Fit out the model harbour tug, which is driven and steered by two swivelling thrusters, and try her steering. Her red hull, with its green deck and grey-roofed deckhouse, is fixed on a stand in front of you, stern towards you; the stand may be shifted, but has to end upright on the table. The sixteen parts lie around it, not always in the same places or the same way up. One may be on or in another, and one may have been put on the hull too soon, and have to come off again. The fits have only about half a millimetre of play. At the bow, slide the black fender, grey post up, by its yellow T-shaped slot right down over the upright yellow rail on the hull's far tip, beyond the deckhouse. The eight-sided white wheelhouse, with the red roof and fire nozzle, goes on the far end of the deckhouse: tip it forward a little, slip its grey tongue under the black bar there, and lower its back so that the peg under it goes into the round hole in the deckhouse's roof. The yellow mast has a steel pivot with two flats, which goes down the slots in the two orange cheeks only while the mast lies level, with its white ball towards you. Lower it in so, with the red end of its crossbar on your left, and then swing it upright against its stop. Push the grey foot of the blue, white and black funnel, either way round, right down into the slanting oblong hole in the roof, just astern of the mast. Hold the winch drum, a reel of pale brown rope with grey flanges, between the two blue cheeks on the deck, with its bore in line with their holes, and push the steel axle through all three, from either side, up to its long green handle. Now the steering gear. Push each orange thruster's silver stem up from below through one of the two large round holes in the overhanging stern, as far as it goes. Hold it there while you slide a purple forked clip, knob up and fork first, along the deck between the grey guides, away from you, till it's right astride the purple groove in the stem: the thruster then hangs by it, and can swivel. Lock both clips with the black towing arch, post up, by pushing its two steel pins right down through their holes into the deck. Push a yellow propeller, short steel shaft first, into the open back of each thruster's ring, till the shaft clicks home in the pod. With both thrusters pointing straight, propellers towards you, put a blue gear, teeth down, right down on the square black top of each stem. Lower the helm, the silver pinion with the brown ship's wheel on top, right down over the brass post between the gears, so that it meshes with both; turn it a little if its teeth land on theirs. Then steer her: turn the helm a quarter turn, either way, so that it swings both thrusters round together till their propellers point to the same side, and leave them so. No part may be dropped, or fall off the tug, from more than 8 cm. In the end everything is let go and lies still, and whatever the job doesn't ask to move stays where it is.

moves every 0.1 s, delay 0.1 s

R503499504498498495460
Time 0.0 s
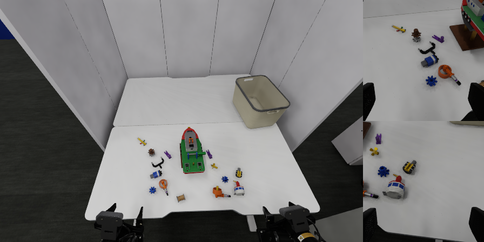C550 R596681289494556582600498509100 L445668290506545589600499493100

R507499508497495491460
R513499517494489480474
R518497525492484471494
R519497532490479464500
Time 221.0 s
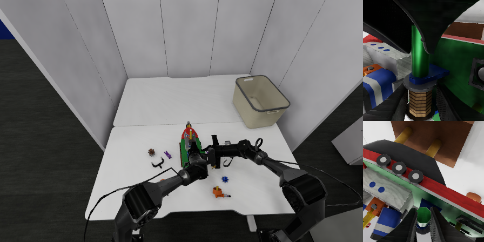C550 R527690355431565530502544410015 L515691361498571571512571430031

L502498501
L501498500
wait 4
R501500500500500500516 L500499500
R501500500500500500516 L500499500
R501500500500500500514 L500500500
hold
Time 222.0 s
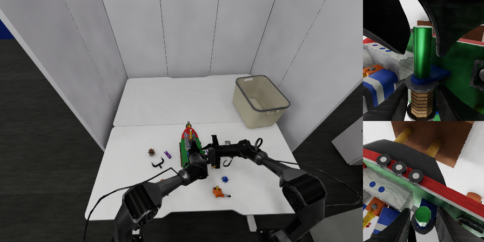C550 R527690355431565530502544410029 L515690361498570571513571430031

R505497499 L498497497
R509494497 L498494493
R519490494501500498500 L494488485498499501500
R528487492501500497500 L490484477496498501500
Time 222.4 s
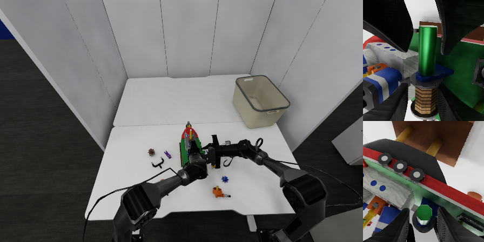C550 R527690355430565530502544410031 L515689361499570572513571431031

R543498496506501488500 L477486465489499496500
R554511501510503480500 L466491457483500491500
R566521508517503470500 L458499450478499482500
R575525516522504463500 L457505448476498476500
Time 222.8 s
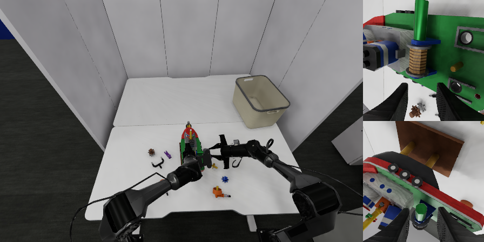C550 R537687354436569534505548412031 L509683352502575566519564426031

R579517521527502460500 L463519454475490474500
R579508522530500460500 L470531461475483475500
R572495521532497461500 L475541469474474477500
R565486520533494462500 L478544473474470479500
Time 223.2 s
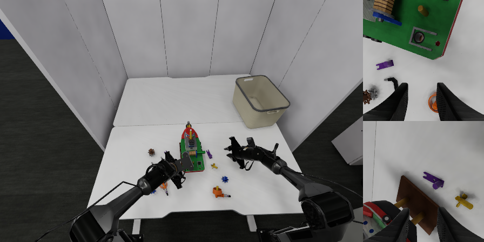C550 R562694359470577557531564430031 L492689337520588543546530417031

R552476517534490465500 L481540476476467480500
R541469514534487466500 L482536477477465480500
R526464508534483468500 L484530480478463480500
R514461503534480468500 L486527482479462481500
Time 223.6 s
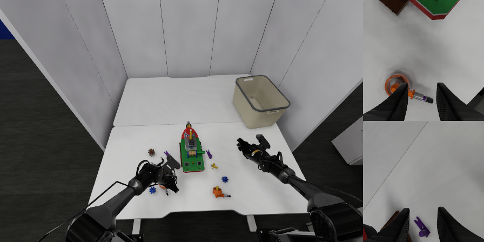C550 R578689364488560579562567459031 L483703329527592527578496437031

R499462495534476469500 L487523484481461481500
R489463488533473471500 L488522486482460482500
R475469477530469473500 L487520488483459482500
R465474468528466476500 L487518491484459482500
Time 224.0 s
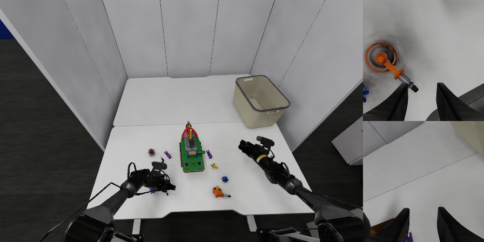C550 R580680363482537591584554494031 L477710323534592522592472474031

R456483456525463479500 L487515492485460483500
R451490447522461481500 L487514494486461484500
R450498439518461484500 L489511495489469488500
R453505435514461486500 L492508497492476491500
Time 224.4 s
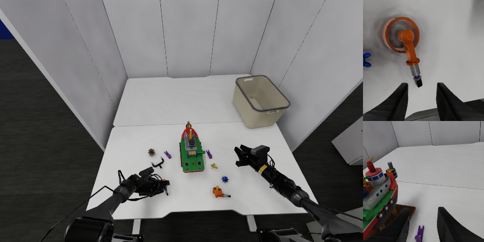C550 R570674353454519587587528540031 L471717319540588524586454523031

R464507445510469490500 L496505498495487495500
R474508456506477493500 L499503498497494498500
R486505474503487496500 L500502497
R494502486502494498500 L500502497
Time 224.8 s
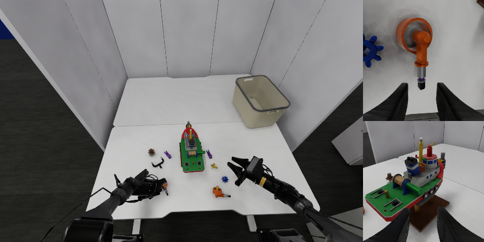C550 R557675336427516566568510573031 L468718318541587527576451543031

R498501493 L500503497
R499500495 L501503497
R499500496 L501503497
R499500496 L501502497
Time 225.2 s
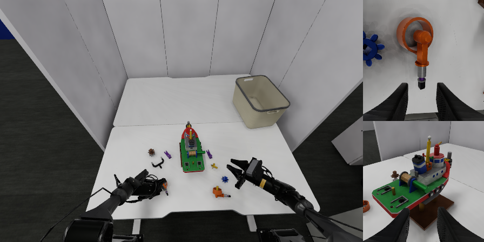C550 R556675334425517564566508575031 L468718318541587527575451544031

R499501497 L500502498
R500501498
hold
hold
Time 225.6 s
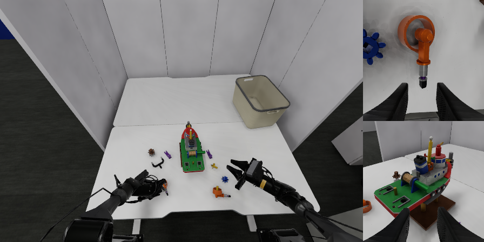C550 R556676333425516564565509575031 L468719317541587527575451543031

hold
hold
L503505501500500500507
L506510503500500500507
L509515505
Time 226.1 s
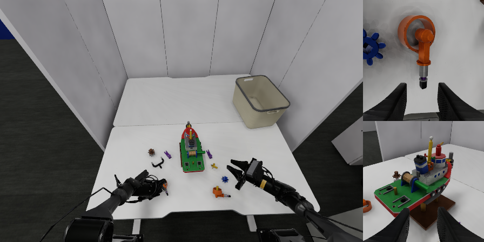C550 R556676333425516564565508575031 L469720318541587527575451544036

L511516505
L510515504
L507510503
L506508502
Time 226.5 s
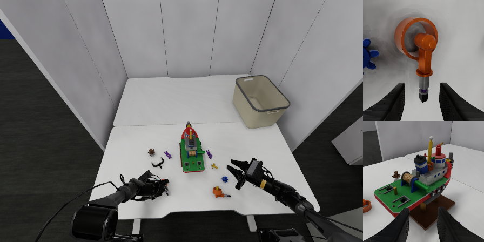C550 R556676333425516564565508575031 L471724319541587527575451544038

L506507502
L506508502
L506508501
L505506501
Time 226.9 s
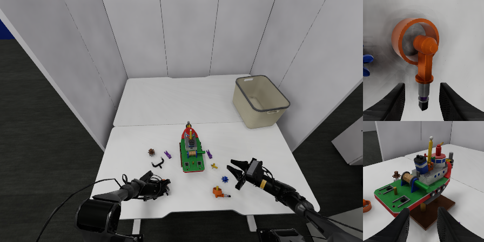C550 R556676333425516564565508575031 L472727320541587527575451544038

L505505501
L505506501
L504504500
L503502500
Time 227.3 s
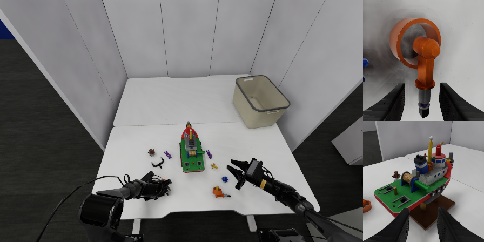C550 R556676333425516564565508575031 L473730321540587527575451544038

L502500500
L502500499
L502500499
L502500499
hold
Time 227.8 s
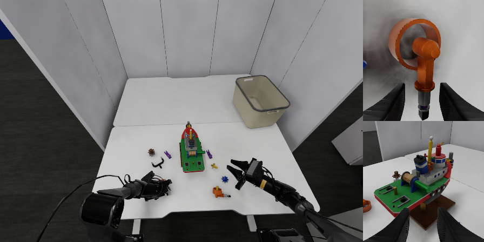C550 R556676333425516564565508575031 L474730321540587527575451544038

hold
hold
L501500500501500500462
L501500500501500500462
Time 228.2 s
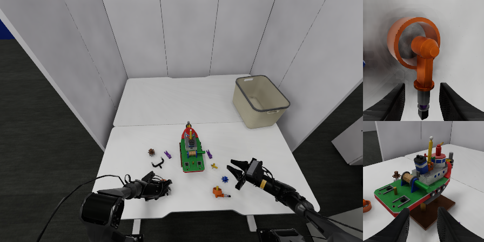C550 R556676333425516564565508575031 L474730321541587527576451544030

L500500500501500500477
L499500500500500500489
L499500500500500500489
L499500500500500500489
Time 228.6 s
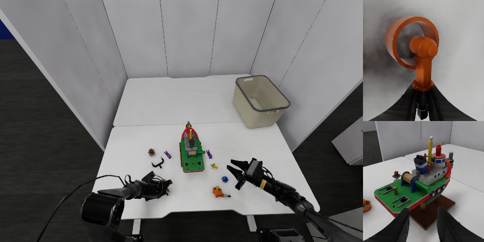C550 R556676333425516564565508575031 L474730321541587528576451543012

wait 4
R503496509501503499507 L501494499
R506492519503506499507 L501488499
R514481539505515498500 L498478502501498502490
R521472557506523497500 L495471505502496504490
R526466568503530497500 L492469520510488508490
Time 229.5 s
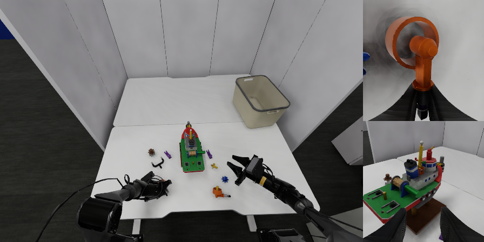C550 R557674337428515567569505572037 L473728320539588527576452544012

R529466571498534499500 L490471532518482512490
R517475559488531501500 L500462546529477506490
R505485545479527504500 L510449556538476498490
R477497518469514507500 L516448546534482492490
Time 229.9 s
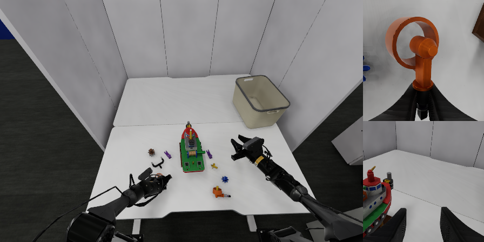C550 R565661360458517589591503542037 L471718328523584548573452548012

R476504503476505506500 L523451530527489485490
R461508490473499507500 L534444523528495478490
R448506477473491507500 L549434513528501470490
R432502464469485509500 L557424507529504465490
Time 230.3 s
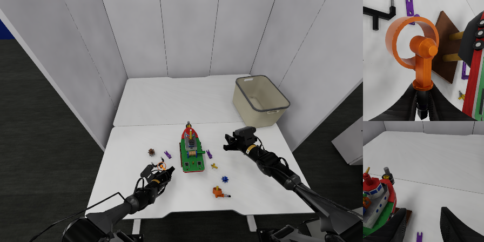C550 R558660362464536586593517532037 L477706337523566571561433542012

R427496452472479510500 L558421494524508462490
R428492446474475510500 L557421483520512461490
R434487443478474509500 L553425472515516462490
R439483441481473510500 L549429465512518463490
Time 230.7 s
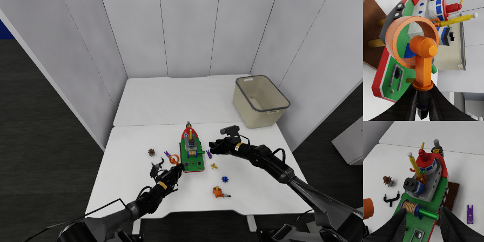C550 R535659349443556560582539542037 L498684337549530582528406517012

R453484451486478508500 L538442467509516470490
R466486461490483506500 L527454472507514476490
R480492477494490503500 L515469483505509485490
R489496487497494502500 L508479490504505491490
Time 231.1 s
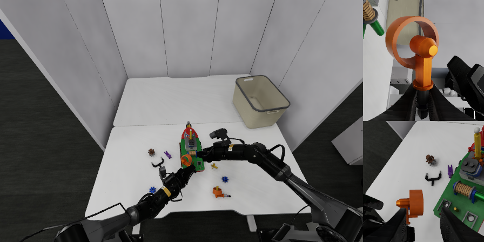C550 R521654335427558538568552551037 L511671329566507574501400508012

R494498494498497501500 L504485494503502495490
R495498495 L502487496503501497490
R496499496 L501487497503501497490
R496499496 L501488498503501497490
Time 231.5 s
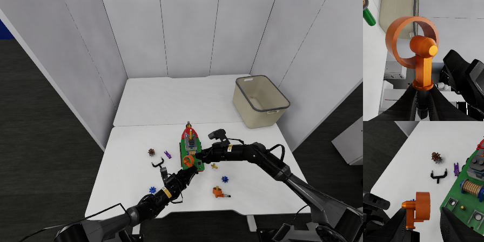C550 R520654334426557535567553552037 L512669327569505573499400508012

R497499497 L501490499502501497490
R498499498 L501492499
R499499499 L501494499
L501496500
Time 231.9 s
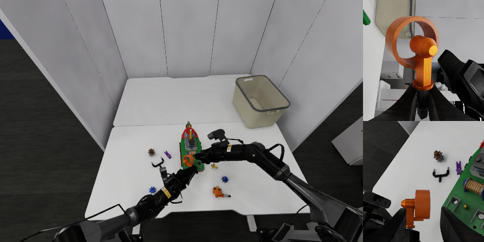C550 R520653333426558534566554552037 L512667327569502573496400507012

L501497500
L501498500
hold
hold
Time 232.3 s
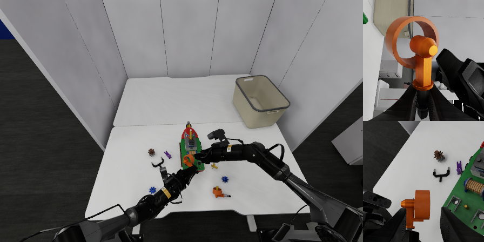C550 R519653333426558533566554552037 L512667327569502572496400506012

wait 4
R496503501
R492505502500500499500
R487509505
R486509507500501499500
R487509509
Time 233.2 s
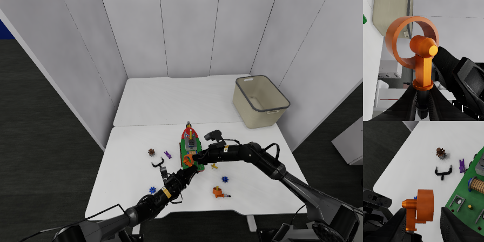C550 R516656333426559531565554553037 L513666327569501572496400506012

R492505508
R494504507
R495503507
R494504507
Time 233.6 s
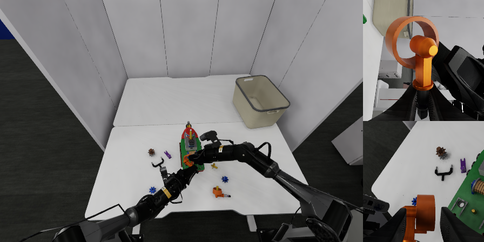C550 R513658334426560531566554552037 L513666327569501572496400506012

R493504507
R495502506
R495502506
R495502506
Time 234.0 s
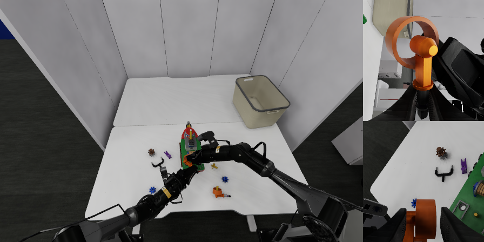C550 R511660335426560531566554552037 L513666327569501572496400506012

R497501506
R499500505
R500499504
R500498504
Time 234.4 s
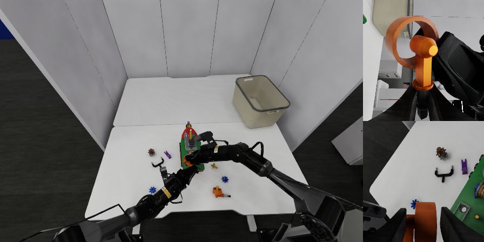C550 R510661336426560531566554552037 L513666327569501572496400506012

R501498504
R501499503
R501499502
hold
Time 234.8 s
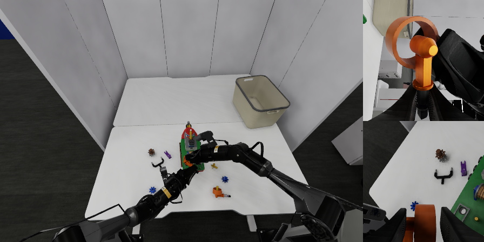C550 R510661336426559532566554552037 L513666327569501572496400506012

hold
hold
R500500500500499500463
R500500500500499500463
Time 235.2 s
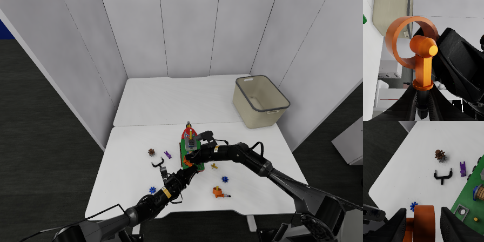C550 R510661336426559533566554552030 L513666327569501572495400506012

R500500500501499499477
R500500499500499500479
R500500499500499500479
R500500499500499500479
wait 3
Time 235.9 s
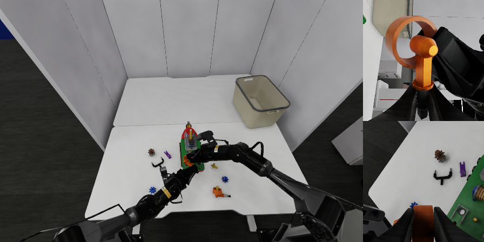C550 R510661337426559533566554552022 L513666327569501572495400506012

hold
R506507503496503499490 L500500500500500500528
R512513506492507498490 L500500500500500500528
R526527511482515498490 L500500500500500500521
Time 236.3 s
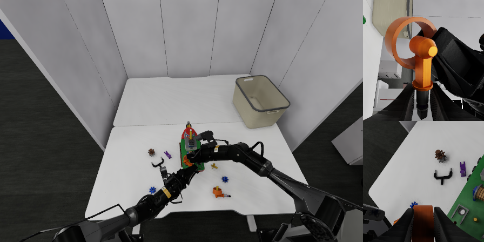C550 R510661337427560532566554552022 L513666327569501572496400506027

R539540516473523498490
R549549516467530497490 L496500497
R552552514464533497490 L492500494
R553551508463534498490 L486503488501500502500
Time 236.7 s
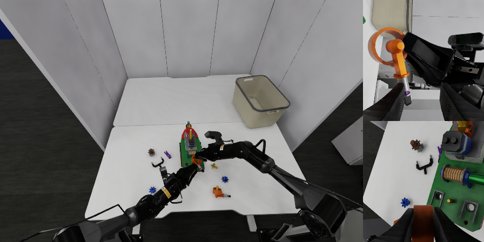C550 R520669340434568532575560527022 L513666327569501572495400505039

R554549505464535498490 L480508484501500505500
R554546499465535499490 L485518492504501515500
R553544496465536499490 L491527502508502524500
R551542491465536499490 L495539518512503536500
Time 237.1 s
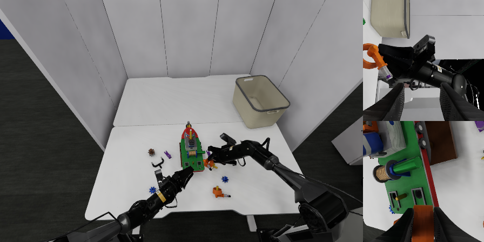C550 R538684342447581525575558469022 L508665324570501572500400501039

R549540487465537499490 L496544529514504542500
R548537483465537499490 L490550539514504546500
R547535480465537499490 L483553543514505548500
R544532476465537499490 L470556546513505548500
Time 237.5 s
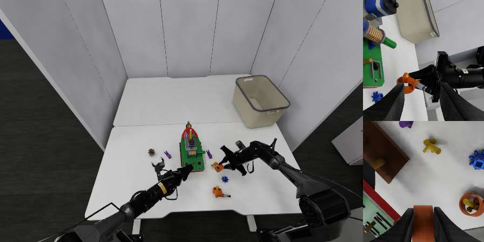C550 R553694339455588514554539426022 L505675334568519571541410485039

R542531472465537499490 L461556546512505548500
R535528471466536499490 L452555546510506547500
R530526471466535500490 L446553545508506547500
R508525482473526503490 L448553546506506543500
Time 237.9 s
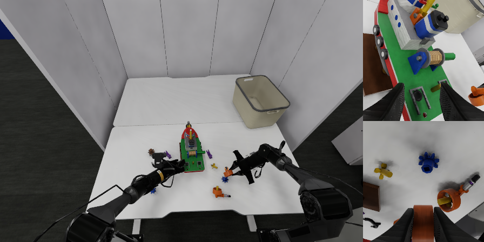C550 R564702333458591500521510403022 L492689349557541571577443471039

R488524493479518507490 L452555547504506540500
R461525507487509512490 L460558546502506534500
R444527517493504514490 L465561544501506531500
R434530522498502514490 L473551533500505524500
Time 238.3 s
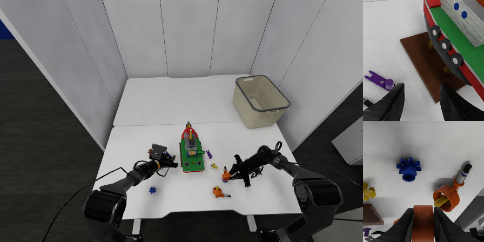C550 R560710332450586489504490401022 L480704365543558569590480461039

R432532523500502513490 L479541523499504518500
R440529517499502510490 L486524511498501510500
R447525511499503507490 L490514505498499505500
R459512505499503504490 L492508501498498503500
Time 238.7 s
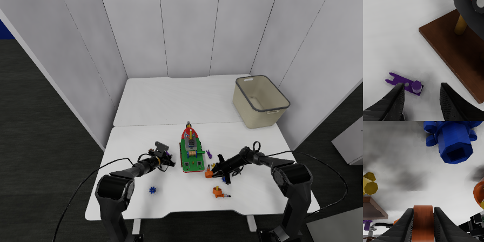C550 R541719338439578489506490401022 L476714372537564567589496455039

R467502500498503502490 L493507500498498502500
R478497498498503500490 L493507499498498502500
R486496498497503500490 L493507499498498502500
R493499498497503499490 L494506499
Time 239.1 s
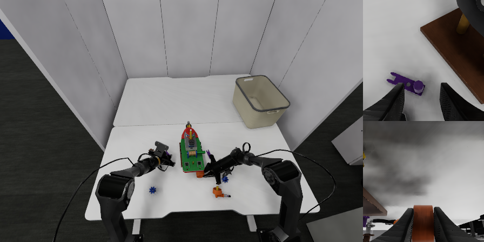C550 R529721339436576490507492401022 L475715373536565567590497456039

R497499499497503499490 L496504499
R499500498497503499490 L498502499
R500501498497503499490
R500501498497503499490
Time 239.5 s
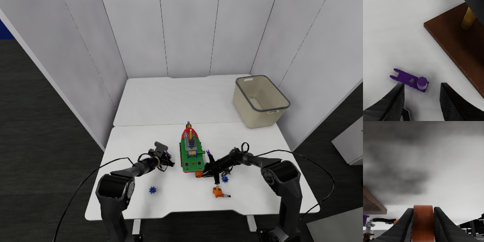C550 R528721339436576490507492401022 L474716372534566567590498457039

R500501498497503499490
R500500498497502499490
R500500498
hold
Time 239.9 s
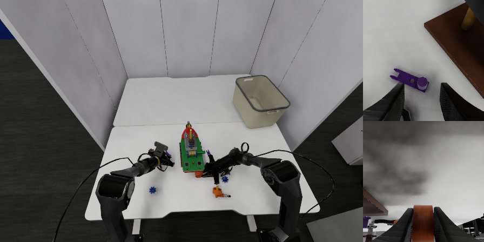C550 R528721339436576490504490401022 L474716372534566567590497457039

hold
hold
L501506502
L503511504500500499500
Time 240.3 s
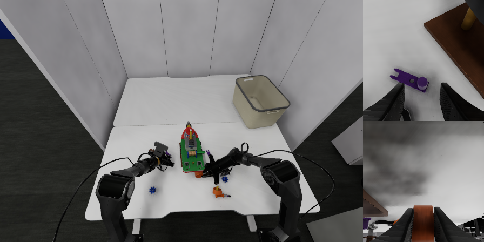C550 R527721339436576489504489401022 L474716372534566567590498457039

L504516506
L507516509
L508512510502501498500
L507505510503501497500
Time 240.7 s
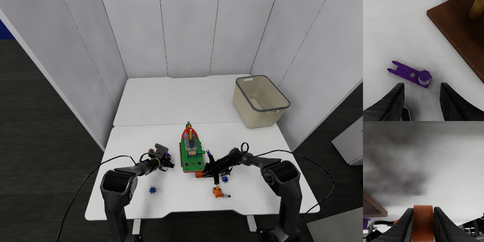C550 R528721339437577489504489401022 L473723373532568566591497458039

L507502510503502497500
L507502509503502498500
L508502509503501498500
L507502509503501499500
